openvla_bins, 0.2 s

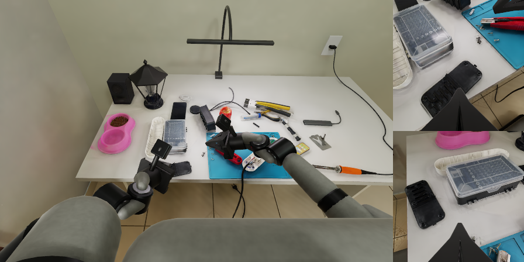R 43 46 699, -86 11 50, 30 -69 66, 0. L -90 114 626, 37 -15 92, 87 41 -28, 0. Base. Camera 639, 1 -69 -73

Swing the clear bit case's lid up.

128 128 128 128 128 128 0 128 128 128 128 128 128 0 136 128 128
